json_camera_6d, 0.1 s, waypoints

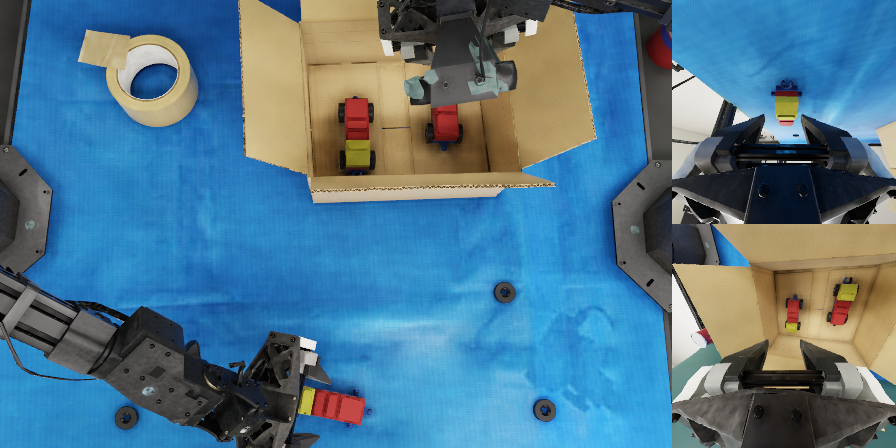R 137 -188 662, 24 23 94, -97 9 22, 48. L -25 221 719, 49 30 81, 21 -95 23, 55. Camera 789, 2 -21 -98
{"right": {"position": [0.137, -0.188, 0.662], "rotation": [0.029, 0.969, -0.244, -0.971, 0.085, 0.225], "gripper": 0.048}, "left": {"position": [-0.025, 0.221, 0.719], "rotation": [-0.843, -0.063, 0.534, 0.213, -0.951, 0.225], "gripper": 0.055}}

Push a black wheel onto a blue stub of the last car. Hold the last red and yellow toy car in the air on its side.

{"right": {"position": [0.129, -0.117, 0.565], "rotation": [-0.181, 0.962, -0.204, -0.970, -0.140, 0.200], "gripper": 0.049}, "left": {"position": [-0.028, 0.219, 0.732], "rotation": [-0.851, -0.061, 0.522, 0.204, -0.954, 0.221], "gripper": 0.056}}
